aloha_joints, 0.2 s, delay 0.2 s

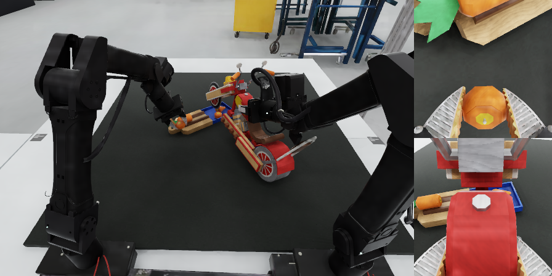R joints 20 93 44 27 -12 2, 421 -103 169, 79 48 -39, 48 -87 -11, 42. L joints -14 119 91 -45 19 -31, 435 129 87, 18 -37 -91, 21 -89 40, 31. Camera -195 -3 566, 75 4 -66, 4 -100 -1
[-0.237, 2.085, 1.594, -0.785, 0.324, -0.534, 0.34, 0.357, 1.631, 0.767, 0.463, -0.206, 0.037, 0.46]

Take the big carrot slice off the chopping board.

[-0.314, 2.076, 1.553, -0.999, 0.112, -1.229, 0.00, 0.387, 1.583, 0.716, 0.562, 0.073, 0.042, 0.00]
